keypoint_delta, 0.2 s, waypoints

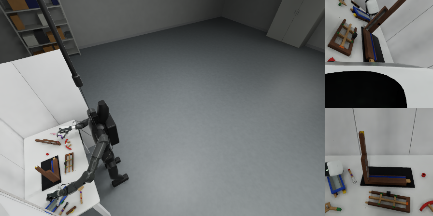R -1161 1528 1024, -3 26 -96, -67 -72 -18, 44, tips -61 120 175, -55 187 167, -41 122 106, -58 127 97, -85 124 93. L -995 1655 388, -20 70 -69, -87 20 45, 88, tips -4 97 189, -5 207 179, 5 124 115, 24 130 113, 45 130 116. Camera 1692, 0 72 70, 100 0 0

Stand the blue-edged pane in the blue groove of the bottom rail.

R500500500504504501495495499t500501500i500500500 L509502494495501502507497496t500500500i500500500
